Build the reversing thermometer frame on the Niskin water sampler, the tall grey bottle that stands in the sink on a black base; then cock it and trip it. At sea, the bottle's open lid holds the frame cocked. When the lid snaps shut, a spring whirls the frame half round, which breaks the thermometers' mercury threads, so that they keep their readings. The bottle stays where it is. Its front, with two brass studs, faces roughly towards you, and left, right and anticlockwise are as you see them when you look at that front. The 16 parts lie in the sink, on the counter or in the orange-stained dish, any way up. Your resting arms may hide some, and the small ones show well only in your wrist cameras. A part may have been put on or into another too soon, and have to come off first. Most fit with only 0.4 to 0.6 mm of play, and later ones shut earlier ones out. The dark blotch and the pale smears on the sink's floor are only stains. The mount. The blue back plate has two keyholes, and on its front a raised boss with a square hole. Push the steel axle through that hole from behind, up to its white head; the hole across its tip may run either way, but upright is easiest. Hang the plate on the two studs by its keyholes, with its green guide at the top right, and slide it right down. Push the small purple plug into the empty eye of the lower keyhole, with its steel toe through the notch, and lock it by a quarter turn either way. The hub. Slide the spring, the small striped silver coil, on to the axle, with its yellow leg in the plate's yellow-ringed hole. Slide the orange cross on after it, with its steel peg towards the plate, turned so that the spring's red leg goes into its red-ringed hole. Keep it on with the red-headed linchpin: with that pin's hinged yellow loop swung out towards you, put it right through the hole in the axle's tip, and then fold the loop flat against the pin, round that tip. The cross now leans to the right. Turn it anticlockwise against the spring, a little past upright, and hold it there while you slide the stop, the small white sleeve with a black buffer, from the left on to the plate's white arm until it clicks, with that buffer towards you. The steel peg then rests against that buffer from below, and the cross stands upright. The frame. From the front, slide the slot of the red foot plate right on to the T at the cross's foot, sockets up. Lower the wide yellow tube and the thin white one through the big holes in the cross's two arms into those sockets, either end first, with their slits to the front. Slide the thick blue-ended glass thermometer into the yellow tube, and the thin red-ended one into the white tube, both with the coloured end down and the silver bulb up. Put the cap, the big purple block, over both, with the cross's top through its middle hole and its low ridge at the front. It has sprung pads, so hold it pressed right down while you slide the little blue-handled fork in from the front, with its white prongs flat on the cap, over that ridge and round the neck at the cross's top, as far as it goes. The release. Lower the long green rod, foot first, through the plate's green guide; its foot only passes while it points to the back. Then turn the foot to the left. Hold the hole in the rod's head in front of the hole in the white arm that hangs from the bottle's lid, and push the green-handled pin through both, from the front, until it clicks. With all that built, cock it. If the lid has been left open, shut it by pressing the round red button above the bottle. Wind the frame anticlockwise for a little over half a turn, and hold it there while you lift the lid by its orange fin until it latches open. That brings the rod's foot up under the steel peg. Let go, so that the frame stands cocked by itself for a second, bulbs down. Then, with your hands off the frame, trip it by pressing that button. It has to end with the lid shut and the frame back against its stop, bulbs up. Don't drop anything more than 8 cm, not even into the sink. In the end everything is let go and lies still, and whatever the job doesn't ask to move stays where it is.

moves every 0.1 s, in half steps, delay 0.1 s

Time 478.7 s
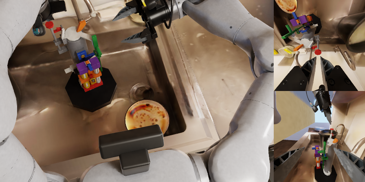C564 R485672384408521467466500594082e585645341 L434661386491591541402500478031e444585283

L497476484502500500540
L499478484502500500538e488494479
L499478486500500500523e488496481
L505484492500500498508
L503486494
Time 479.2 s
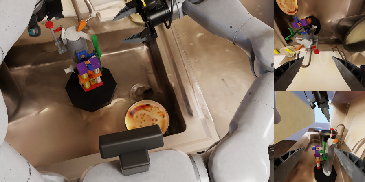C564 R485672384408521467466500594082e585645341 L433657382491591540402500478081e443583278

L501486492
L499486488
L499488490
L499488490
L501490492
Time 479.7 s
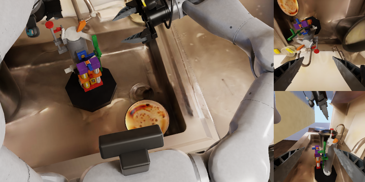C564 R485672384408521467466500594082e585645341 L434655380491591541402500478081e442583276

L501490492e487500489
L499490492e485500489
L505490494
L503490494
L503492494
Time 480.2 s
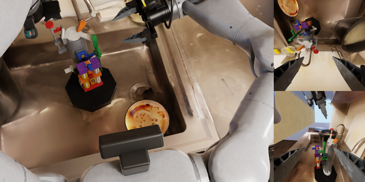C564 R485672384408521467466500594082e585645341 L433654378491591540402500478081e441582274

L501492494
L501490494
L501490494
L501492494
L501492494e487500491
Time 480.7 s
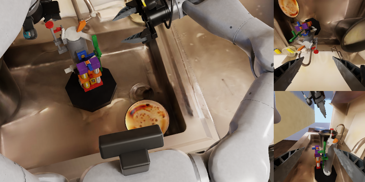C564 R485672384408521467466500594082e585645341 L433652376490591541402499478081e440582272

L499490494e485502491
L504492496
L502494498
L502496500
L502496500
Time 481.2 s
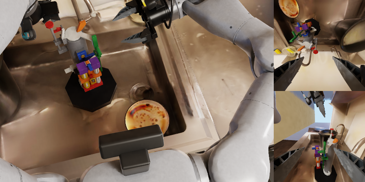C564 R485672384408521467466500594082e585645341 L433652375491591541402500478081e439582271

L502496500
L502494500
L502494500
L502496500
hold
